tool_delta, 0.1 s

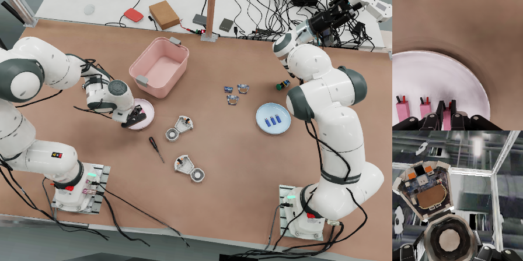R 610 571 793, 58 -81 -7, 18 4 98, 66. L -325 1098 563, -8 99 13, -85 0 -52, 14. Camera 1122, 1 91 41, 100 -2 0

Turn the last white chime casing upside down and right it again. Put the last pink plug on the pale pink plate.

R499498499499501501460 L500501499500500500489
